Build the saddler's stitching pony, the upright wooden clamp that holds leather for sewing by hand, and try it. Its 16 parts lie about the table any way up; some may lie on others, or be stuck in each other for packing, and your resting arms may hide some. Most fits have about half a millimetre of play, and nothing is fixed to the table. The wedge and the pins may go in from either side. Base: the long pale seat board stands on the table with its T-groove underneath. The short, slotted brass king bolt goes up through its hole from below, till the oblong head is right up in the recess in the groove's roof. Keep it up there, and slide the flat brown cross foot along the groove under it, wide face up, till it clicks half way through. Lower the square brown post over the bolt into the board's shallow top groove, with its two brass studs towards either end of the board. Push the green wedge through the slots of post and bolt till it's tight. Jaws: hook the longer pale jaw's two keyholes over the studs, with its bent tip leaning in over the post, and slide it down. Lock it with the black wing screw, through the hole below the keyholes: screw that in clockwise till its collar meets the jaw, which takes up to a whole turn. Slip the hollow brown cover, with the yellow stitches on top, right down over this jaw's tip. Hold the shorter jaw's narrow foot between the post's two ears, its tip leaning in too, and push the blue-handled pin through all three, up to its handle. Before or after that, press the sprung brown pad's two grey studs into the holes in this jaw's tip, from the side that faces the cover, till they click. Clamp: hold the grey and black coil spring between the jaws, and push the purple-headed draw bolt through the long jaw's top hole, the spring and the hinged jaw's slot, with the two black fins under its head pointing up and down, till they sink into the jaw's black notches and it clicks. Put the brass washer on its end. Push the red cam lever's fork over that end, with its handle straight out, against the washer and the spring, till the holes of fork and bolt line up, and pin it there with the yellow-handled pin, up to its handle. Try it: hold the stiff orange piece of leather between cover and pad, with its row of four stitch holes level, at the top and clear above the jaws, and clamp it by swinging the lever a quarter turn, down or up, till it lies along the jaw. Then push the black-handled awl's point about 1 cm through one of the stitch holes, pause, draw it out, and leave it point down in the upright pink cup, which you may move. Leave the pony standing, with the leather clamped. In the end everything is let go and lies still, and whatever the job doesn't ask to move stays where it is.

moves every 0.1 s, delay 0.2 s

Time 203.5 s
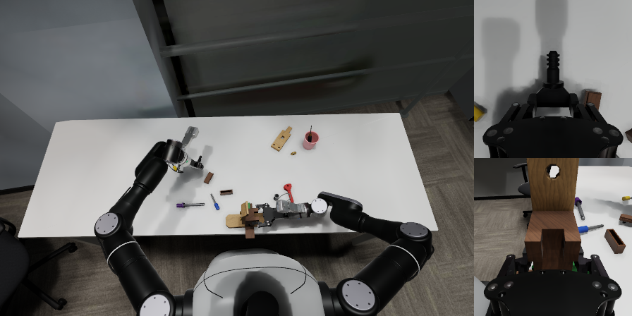C565 R511770307403525494507500400048e625703274 L451777362520596518406513532037e405699280

L512497475497512498490e494483498
L514497470495514498490e494479499
L510496475496512499490
L511496475497511499490
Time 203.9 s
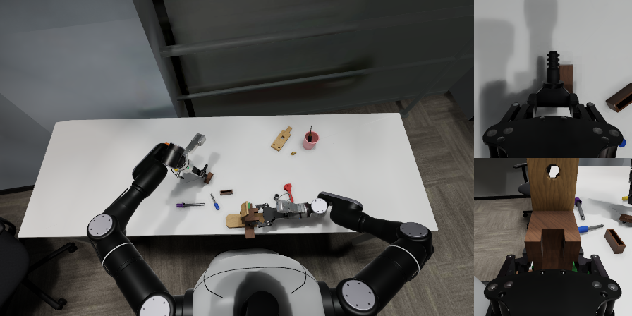C565 R511770307403525494507500400048e625703274 L457776351526596508414519548037e402695278

L514497470496514498490
L513497474496512498490e499480501
L512497474496512498490e501477503
L513496471496515498490
